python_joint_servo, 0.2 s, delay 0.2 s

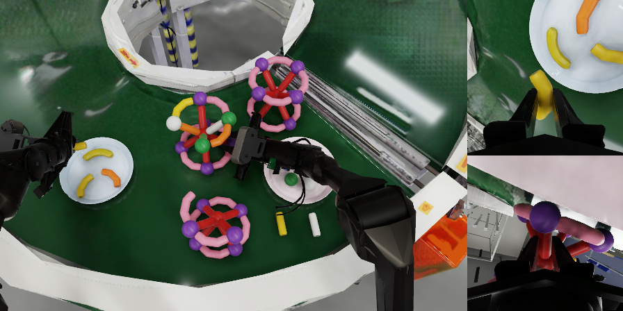R joints 14 132 -76 -67 -49 18, 485 -6 49, 45 83 -33, -87 33 -36, 17. L joints 2 100 -70 0 30 -64, 461 328 108, 56 5 -82, -77 38 -51, 17. Camera 52 -24 838, 44 -2 -90, -6 -100 -1
right.servo_j([0.248, 2.301, -1.320, -1.175, -0.860, 0.309])
right.gripper.move(0.017)
left.servo_j([0.030, 1.743, -1.219, -0.005, 0.517, -1.109])
left.gripper.move(0.017)

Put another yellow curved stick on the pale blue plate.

right.gripper.move(0.000)
left.servo_j([0.086, 1.910, -1.222, -0.117, 0.556, -1.202])
left.gripper.move(0.000)
